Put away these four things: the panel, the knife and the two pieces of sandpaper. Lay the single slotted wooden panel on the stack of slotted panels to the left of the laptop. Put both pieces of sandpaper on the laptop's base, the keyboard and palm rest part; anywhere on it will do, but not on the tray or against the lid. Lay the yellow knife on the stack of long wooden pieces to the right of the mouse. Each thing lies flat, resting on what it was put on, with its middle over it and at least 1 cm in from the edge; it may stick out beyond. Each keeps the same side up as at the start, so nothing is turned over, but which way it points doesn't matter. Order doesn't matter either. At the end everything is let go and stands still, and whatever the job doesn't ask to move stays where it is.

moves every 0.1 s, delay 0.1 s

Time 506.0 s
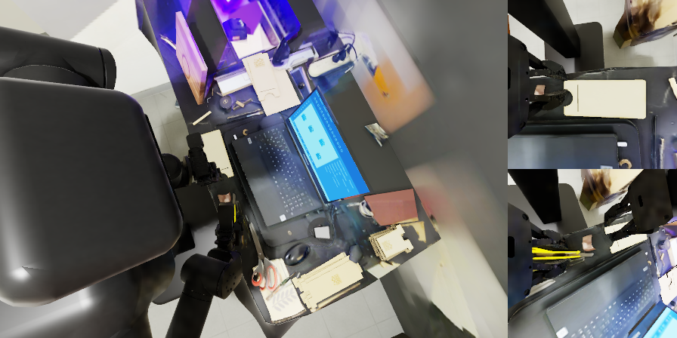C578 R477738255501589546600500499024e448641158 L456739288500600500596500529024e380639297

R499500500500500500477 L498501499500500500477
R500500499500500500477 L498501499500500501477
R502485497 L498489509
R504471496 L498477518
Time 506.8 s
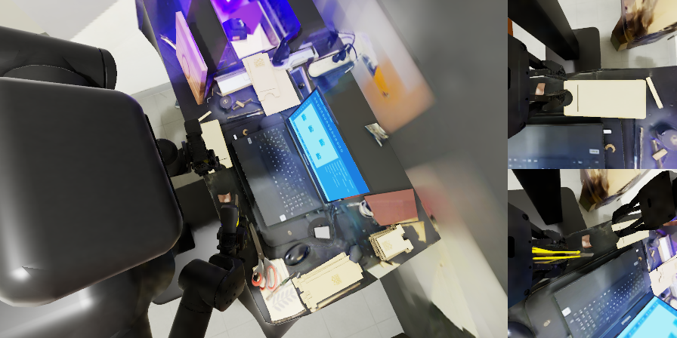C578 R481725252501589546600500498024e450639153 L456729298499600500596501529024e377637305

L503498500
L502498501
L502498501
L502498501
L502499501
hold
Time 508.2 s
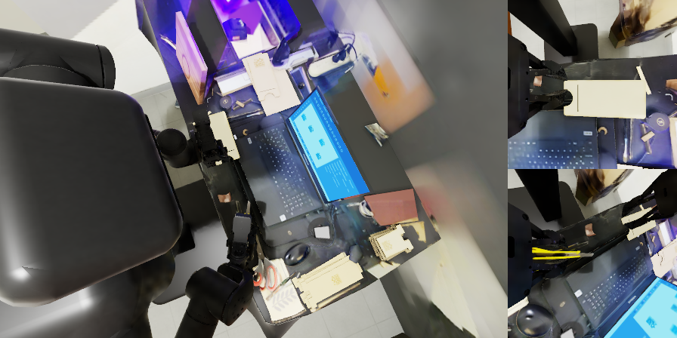C578 R491724244507589545599500486024e448637151 L465726305500600501595500530024e384641310

R524496485500510500490 L520497519501500500490
R532495480500512500490 L527494527
R520497488501508500490 L517496516501499500490e516506515
R520497488500508500490 L518497517e517505515
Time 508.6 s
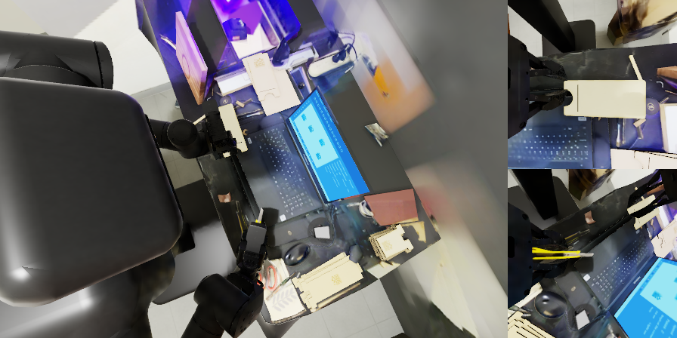C578 R501722238512589543596500474024e446636151 L472725313500600502595500531024e390644314

R524497485500510500490 L521497519
R533496480500512499490 L527495526502499500490
R520497487501508500490 L517496518
R520499487501508500490 L518496516
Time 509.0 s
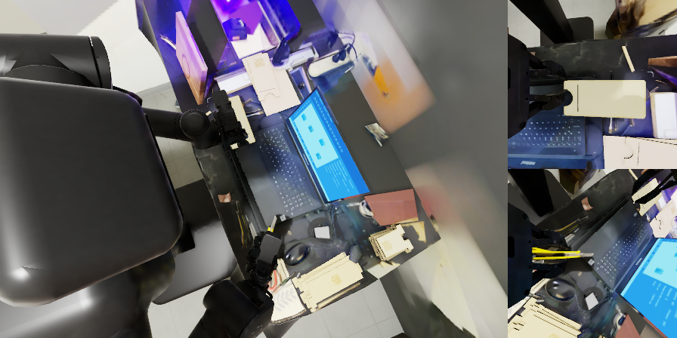C578 R510721232518589542592499462024e444637152 L480723320499600503595500531024e398645320

R525499484500510500490 L520497519e522498529
R532499479500512500490 L526494527502499500490
R521499489501508500490 L518496518
R522500487500508500490 L517497517
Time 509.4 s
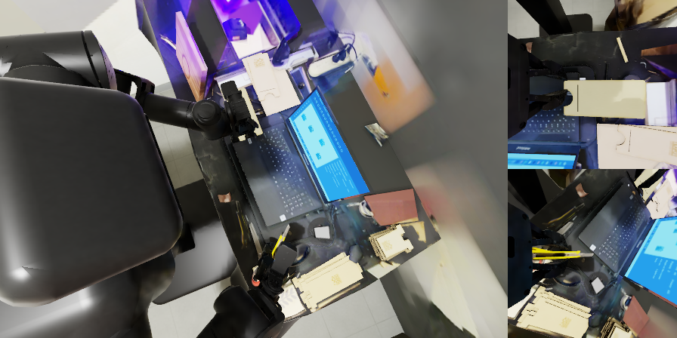C578 R519720225523589539587500450024e444638154 L488722328499600504595500533024e406645329

R526501484500510500490 L517500521
R535500480500512499490 L522497530502499500490
R522500488500508500490 L515497521e515494518
R522500488500508500490 L513499520e514492519
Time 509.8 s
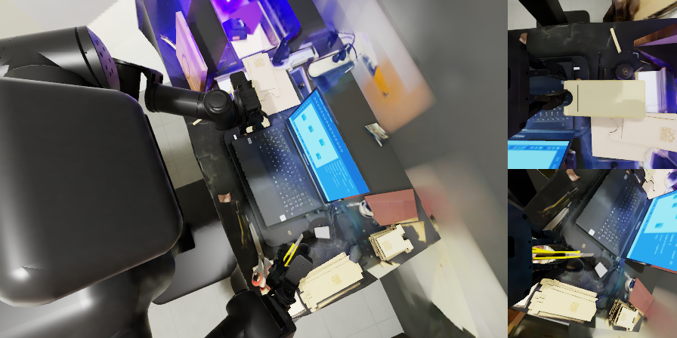C578 R529721218528589536580499440024e445640157 L494721336498600505594500533024e412644334

R527502485501510500490 L514502525
R534502480501512499490 L518501533502500500490
R522501488500508499490 L512500522
R521502488500508500490 L510501522e512491516
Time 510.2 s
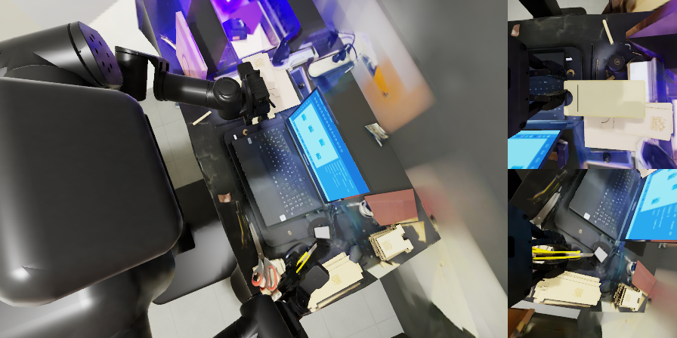C578 R539721212532589532571499430024e448643161 L500721345498600506594500533024e418641340

R526503485501510500490 L510504527501499500490e513488519
R534503480500513499490 L511503537503499501490
R522502488500508500490e513504504 L508502521
R522501490501508500490e515503503 L507503522
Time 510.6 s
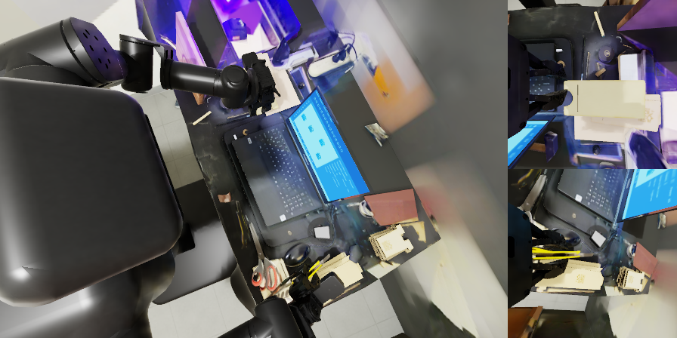C578 R548723206536589528562500421024e453645165 L503723355497600507594500534024e423638345

R529502482500510500490 L508505528500499500490e512490512
R534502479500512499490 L509504537e515488514
R521501490501507499490 L507501523
R516506493501505500490 L506506517502500500490
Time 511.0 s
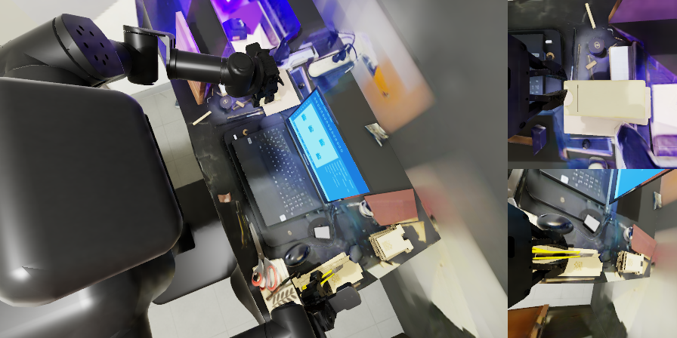C578 R558724199539589523551499414024e459647167 L506724366497600507594500535024e427635348

R517511491501505500490 L505511517
R519511490500506500490 L505511518
R512507495500504500490e510499498 L504507511e510494505
R508507499e508498494 L502509503e507496504
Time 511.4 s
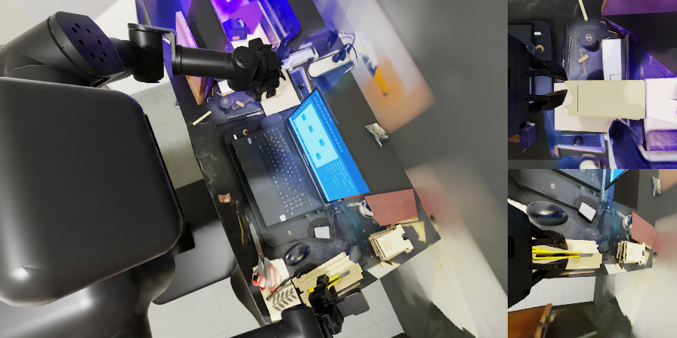C578 R563728196540589521545501411024e462647169 L508728371497600508594500535024e430634349

R506509496 L500510502
R504510497 L499511500
R503509499 L501510498
R503507499 L501508498
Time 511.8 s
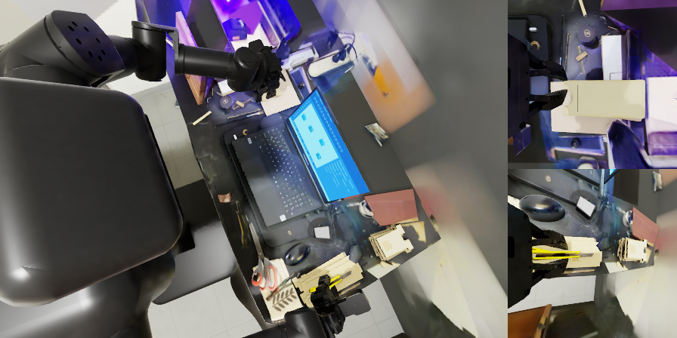C578 R565731195540589520545500411024e464647168 L508731372497600509594500535024e432634349

R503507500 L501508499
R503506500 L501508499
R503506500e505497494 L500508499
R503504500e505497492 L500505498
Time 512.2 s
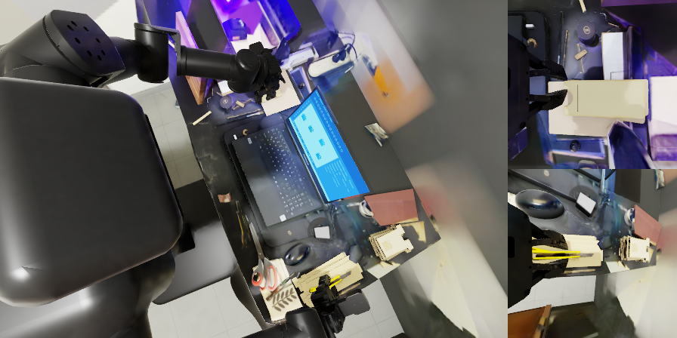C578 R565734195540589521545500411024e465647168 L508734373497600509594500535024e433634348

R502502498 L500503498
L501502498
L501502498
L501501498
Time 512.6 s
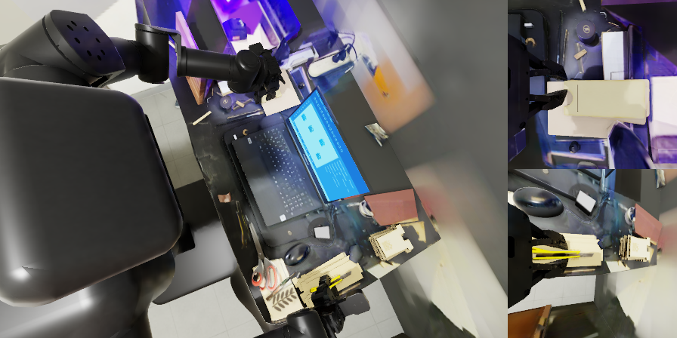C578 R566734194540589520545500411024e466646166 L508734373497600508594500535024e434634348

L501501498
L500501498
hold
Le502497503
Le502497503
L500499502
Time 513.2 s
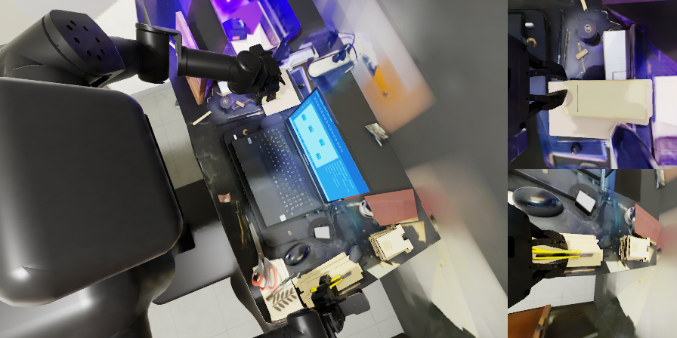C578 R566734194541589520545500411024e467646166 L508735372497600508594500534024e434634348

L501499502
hold
hold
hold
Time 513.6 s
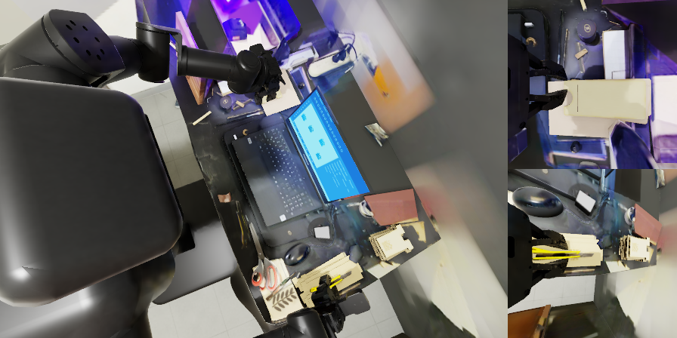C578 R566734194541589520545500411024e467646166 L508734372497600508594500534024e434634349

hold
hold
hold
R500500500500500500520 L499500500500499500518
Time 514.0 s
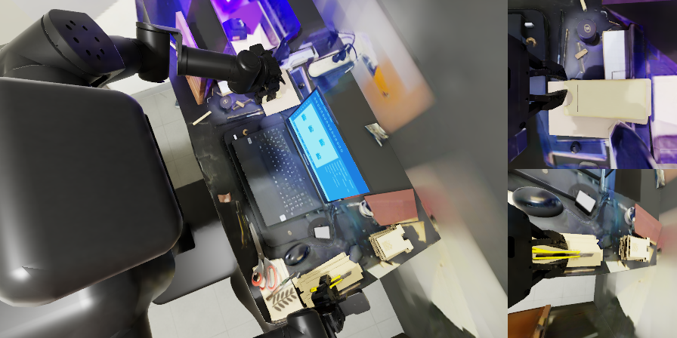C578 R566734194541589520545500411024e467646166 L508734372497600508594500535024e434634349

R500500500500500500520 L500500500500499500518
R500500500500500500518 L500500499500500500515
R501499500500500499509 L500500499500500500507
hold
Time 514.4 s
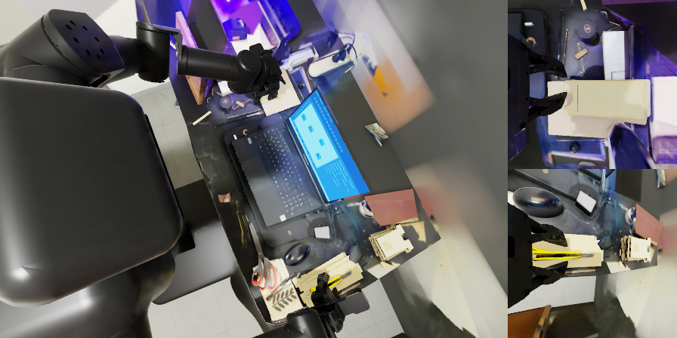C578 R566735194540589521546500411042e466646166 L508734372497600509594500535040e434634349

hold
hold
hold
R498478498500500500527 L493488500499496500492
R495456497500500500527 L487475499499493500492
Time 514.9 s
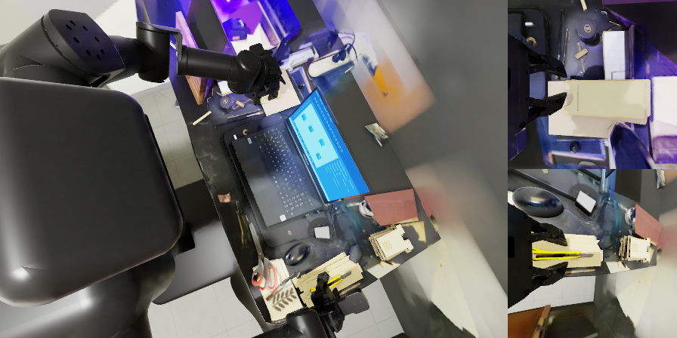C578 R564732194540589521545500411048e465646165 L507733371496600508593500537039e432634349

R495451496500500499522 L482482501499490499493
R492460494500500499509 L479496499498489498500
R490467495 L476503499497488499500
R494480496 L486502500499493499500
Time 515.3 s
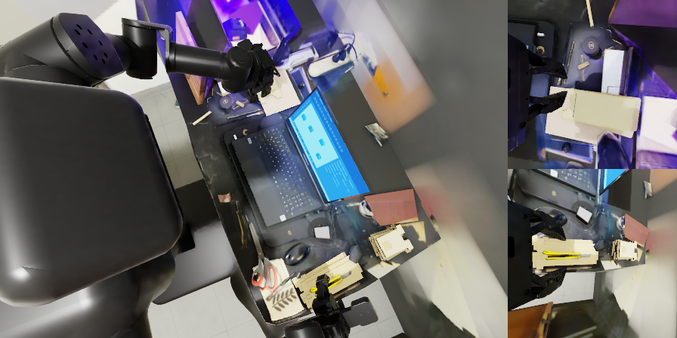C578 R561715193540589521545500411070e463645162 L500728372497600505586500551033e425633351

R499493498 L485501501499492499500
L481501500498489499500e484497503
L478501501498489499500e483496503
L488500501499494499500
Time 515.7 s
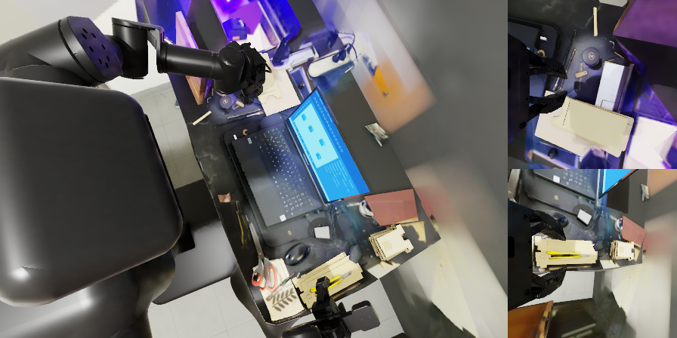C578 R561713193541589521545500411070e462644161 L493729372498600502578500562033e419633351

L490501500499495499500
Re502497494 L490501501500494499500
Re502497494 L489501501500494500500
R501499497 L491500500499495500500
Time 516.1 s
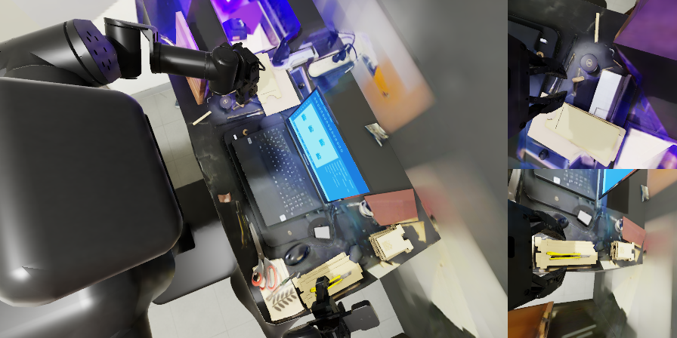C578 R561713192541589521545500411070e463644160 L489729372499600502573500568033e415633351

L493500500499496499500
R499500502 L493500501499496499500
L493500501499496500500
L494500501500496499500
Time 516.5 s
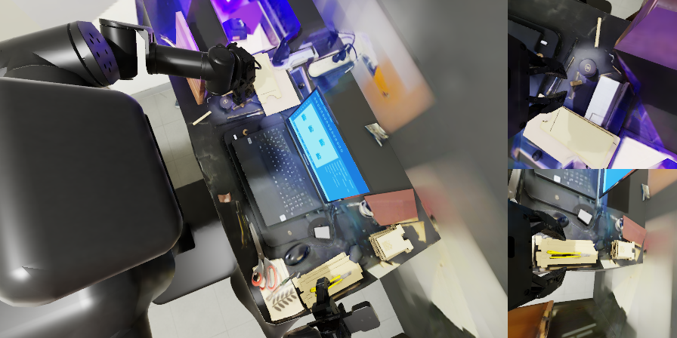C578 R561713192541589521545500411070e463643160 L486729371499600500569501572033e413633350

L496500501
L498501500e499496504
Le502496505
L501499501
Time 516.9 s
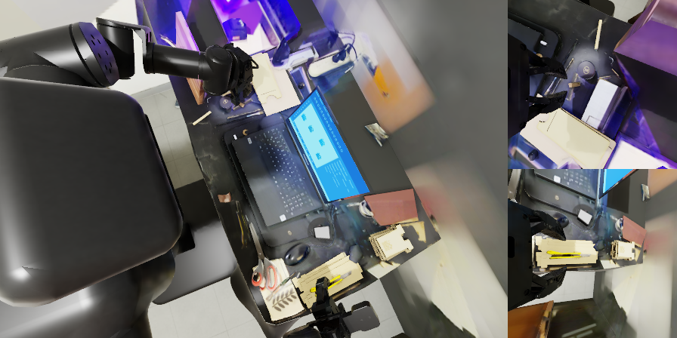C578 R561713193541589521545500411070e463643160 L485730372500600500568500574033e412632350

hold
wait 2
L498509502
L495520504500499500500
L494521502
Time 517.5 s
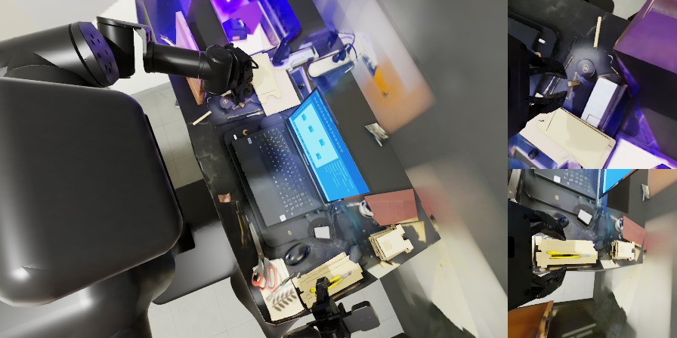C578 R561713193541589521545500411070e463643160 L485733373501600501568499574033e412632350

L496517499
L499512499
L499510498
L500507499
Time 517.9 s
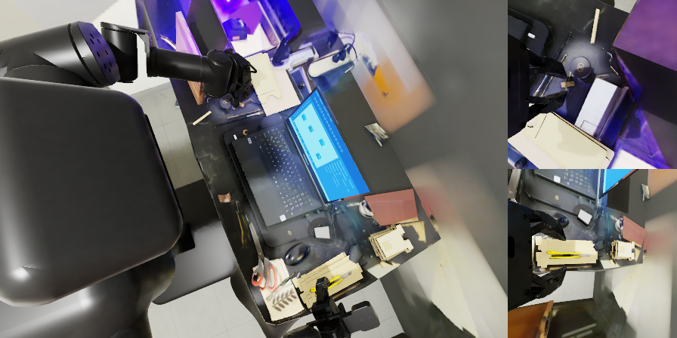C578 R561713193541589521545500411070e463643160 L483738373500600500567500574033e413634349

L501505499
L500503498500499500467
L500501498500499500467
L500501498499500500477
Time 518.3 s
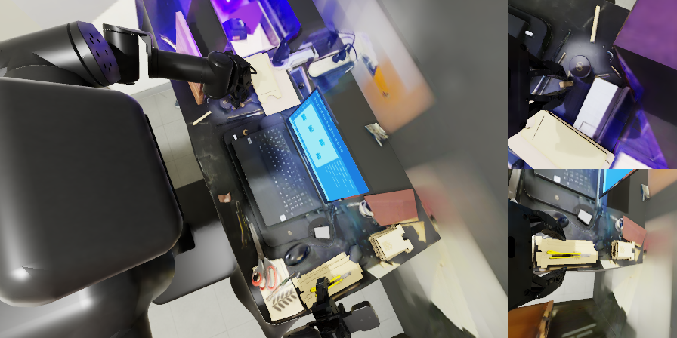C578 R561713193541589521545500411070e463643160 L484739373500600501567499575015e414634348

L499501498499500501486
L499501498499500501486
L499501498500500500486
L499488498
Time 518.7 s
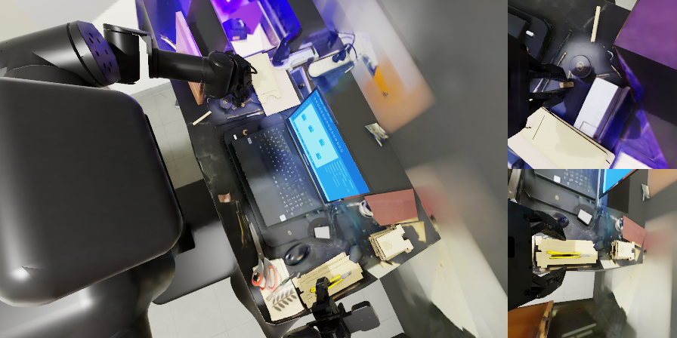C578 R561713193541589521545500411070e463643160 L484739373500600500567500575015e414634349

L499475498
L504468496
L507470490
L505483491
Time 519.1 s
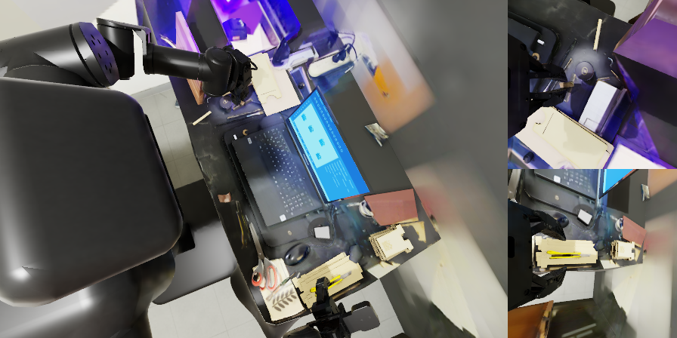C578 R561713193541589521545500411070e463643160 L485729370500600500566500575015e411632350

L502494498
L498499502
L499499502
L499499502
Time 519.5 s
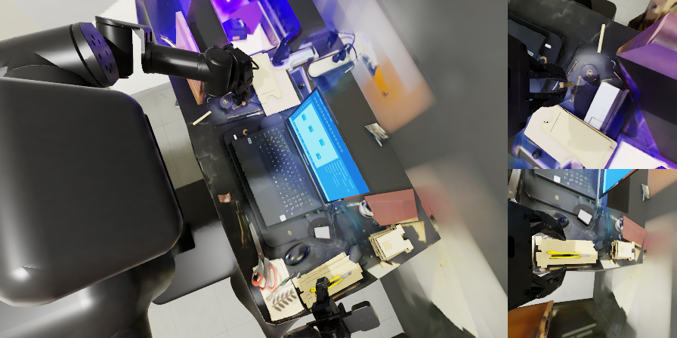C578 R561713193541589521545500411070e463643160 L485727369500600500567500575015e411632351

L499499501
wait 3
L503499486500503500490
L505499471500506500490
L507500460499508500490
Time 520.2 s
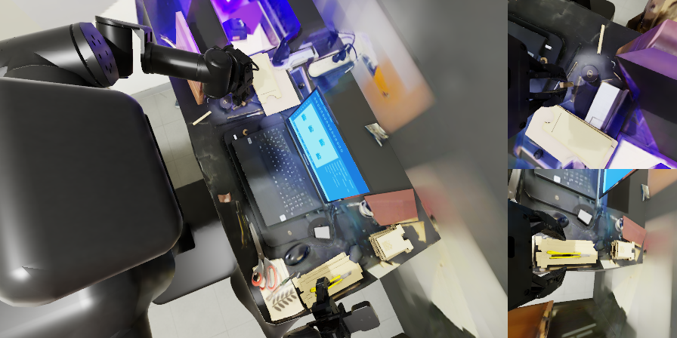C578 R561713193541589521545500411070e463643160 L486727365500600501569499572015e411632350

L504500473499505500490
L505500474499505500490
L507498470500506500490
L508499460499508500490
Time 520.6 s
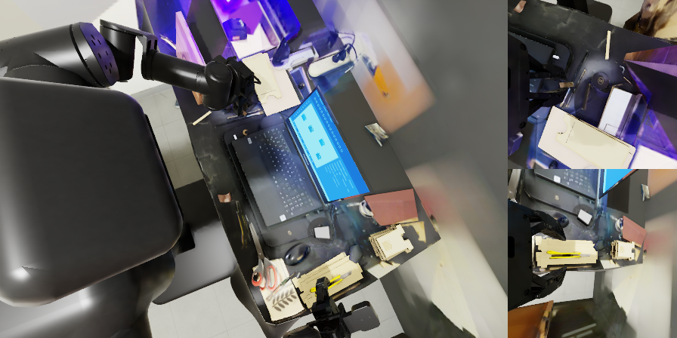C578 R561713193541589521545500411070e463643160 L487727353499600501575500566015e411633349

L506499474499505499490
L506499475499505499490
L507499470500506500490
L508499459499508500490
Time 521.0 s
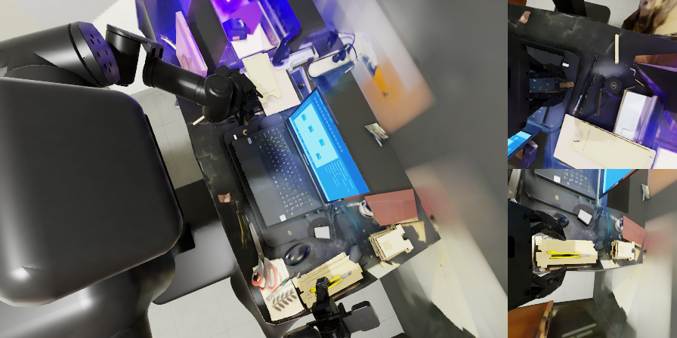C578 R561713193541589521545500411070e463643160 L489726342499600501580500560015e413635347

L507499474499505499490
L506499476499504499490e510500501
L507498475500505500490e513501501
L507498473500507500490
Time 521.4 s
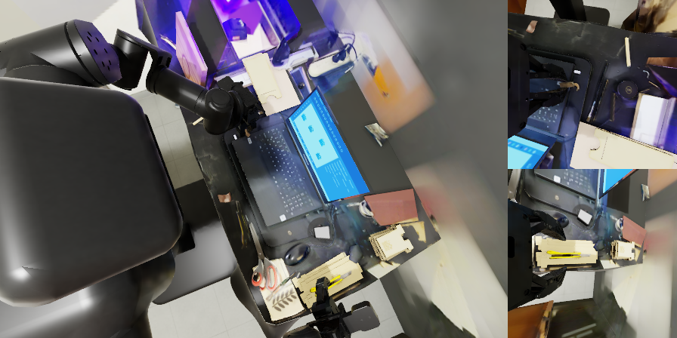C578 R561713193541589521545500411070e463643160 L490726331499600500584501554015e416637345

L507498478500505499490
L504499486
L504503490
L504507493e508500501
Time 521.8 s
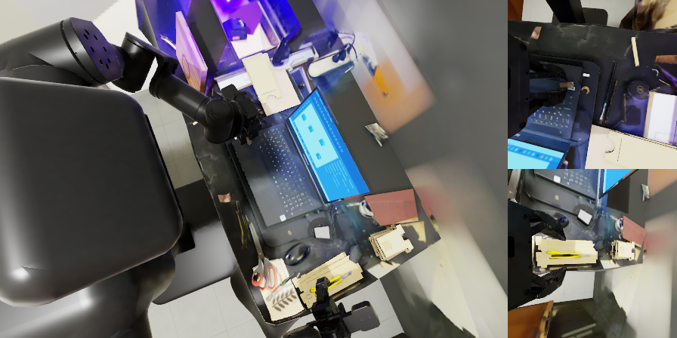C578 R561713193541589521545500411070e463643160 L491726325500600500587500550015e419638344

L503508493e509499501
L503506496500502500490
L503506497
L503505496
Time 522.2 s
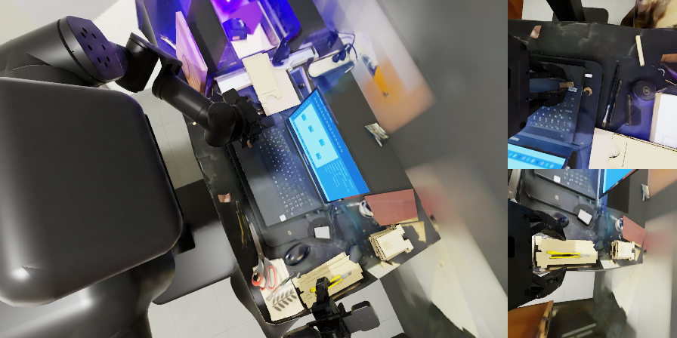C578 R561713193541589521545500411070e463643160 L492729323499600500587501549015e421638344

L503505495
L503505495
L503503496
L503501498
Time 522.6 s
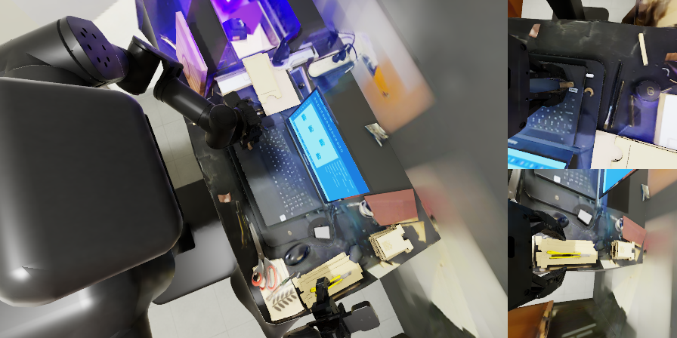C578 R561713193541589521545500411070e463643160 L492731322499600500587501549014e421639343

L503500499
L502500499
L502500499
L502500499
L502500499
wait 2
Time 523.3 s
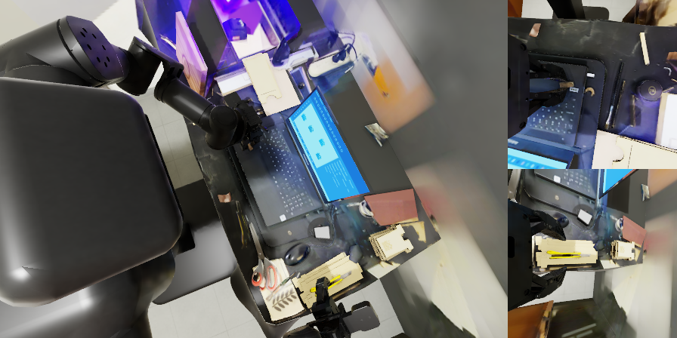C578 R561713193541589521545500411070e463643160 L493731322500600500587501549014e422639343

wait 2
L500500500500500500518
L500500500500500500518
L500500500500500500515
L500500500500500500507
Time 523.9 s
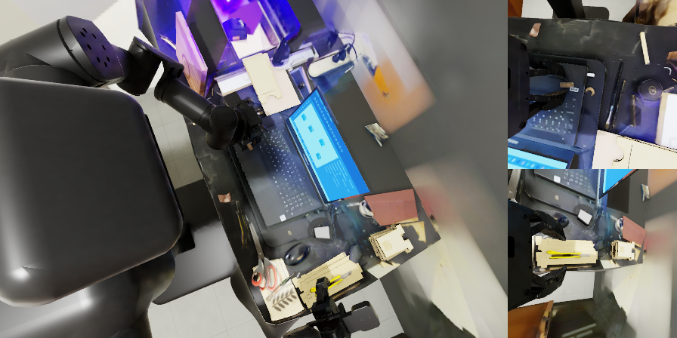C578 R561713193541589521545500411070e463643160 L493731322500600500587501549029e422639343

hold
hold
hold
hold
L496487492500502500534
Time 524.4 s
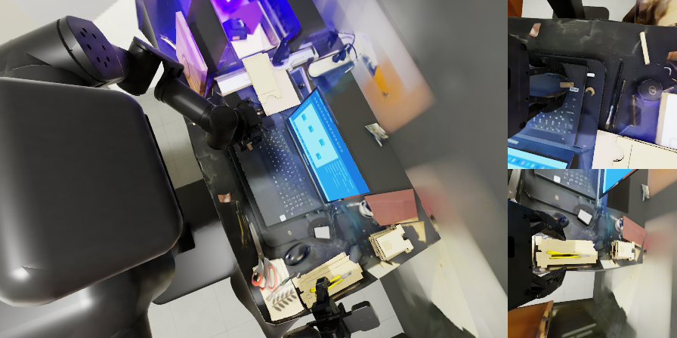C578 R561713193541589521545500411070e463643160 L493731322500600499587501549031e422639343

L491474483500504500534
L487482474499505499526
L483496469499506499510
L480504471499506500500
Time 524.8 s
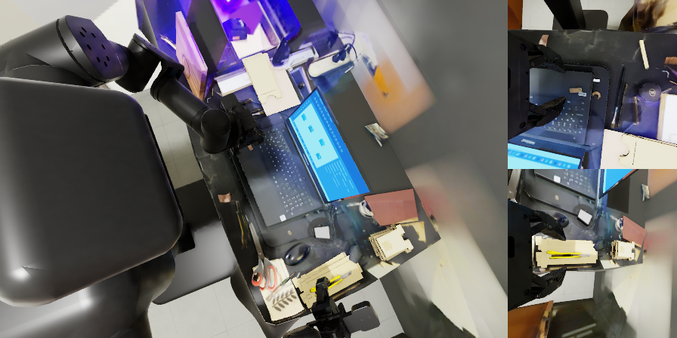C578 R561713193541589521545500411070e463643160 L489725313501600499590499543064e420639344

L480504468498506501500
L481504468498506500500
L482504468498506500500
L481504469499506500500e498504494
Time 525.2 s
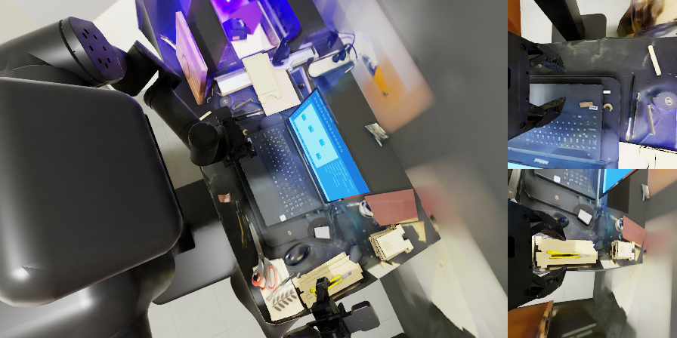C578 R561713193541589521545500411070e463643160 L482726301501600497593500536064e418640341

L480503468499506500500e499505493
L483502469498506500500
L483503469498505500500
L482503470499505500500
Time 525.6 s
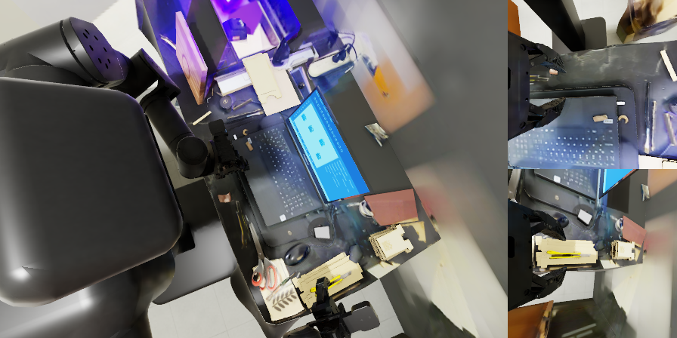C578 R561713193541589521545500411070e463643160 L476727290502600496596499528064e417642338

L481504471498505501500
L487503482499503501500
L490502486500503500500
L490502486499503500500
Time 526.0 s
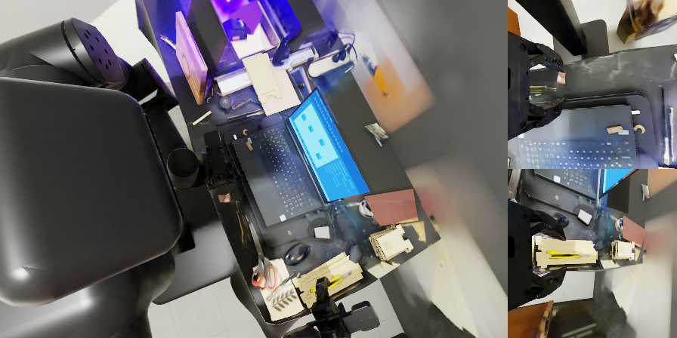C578 R561713193541589521545500411070e463643160 L471728281502600495597499523064e417644334

L489502486499503501500
L492501488
L493501490500501501500e494503492
L494501493500501500500e493502494
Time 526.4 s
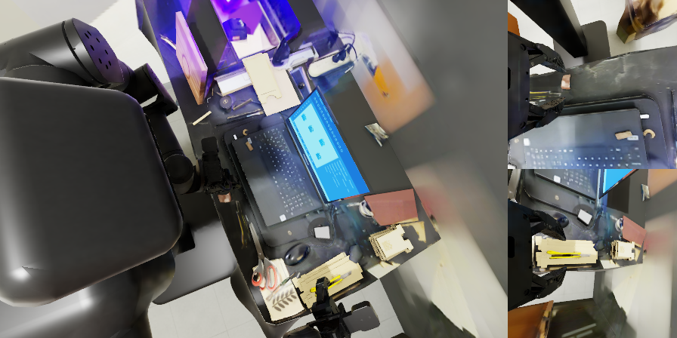C578 R561713193541589521545500411070e463643160 L469728277502600494598500520064e416645332

L493502493499501500500
L495501494
L494501493499501501500
L495500493
